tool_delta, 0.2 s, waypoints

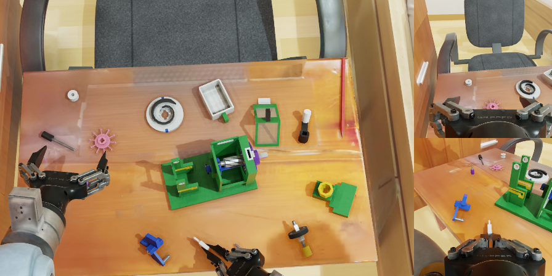R -1 1082 138, -62 61 50, 63 0 78, 7. L -227 968 294, 9 60 79, 99 -2 -10, 104. Camera 1099, 0 95 31, 100 0 0

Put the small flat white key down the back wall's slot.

R519501486500500500493
